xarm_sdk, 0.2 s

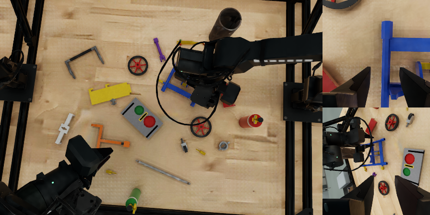R 196 -95 258, -48 60 -64, 57 -35 -75, 23. L -7 137 42, 15 -6 -99, -40 -92 0, 31. Camera 148 21 756, -12 -1 -99, -7 100 0
right.set_servo_cartesian([195.8, -94.9, 257.7, -130.8, -9.9, 47.1])
right.set_gripper_position(241)
left.set_servo_cartesian([-6.7, 137.2, 41.7, -179.7, -9.1, -23.6])
left.set_gripper_position(330)

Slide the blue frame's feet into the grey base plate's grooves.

right.set_gripper_position(233)
left.set_servo_cartesian([-5.4, 136.0, 33.4, -179.7, -9.1, -23.8])
left.set_gripper_position(323)
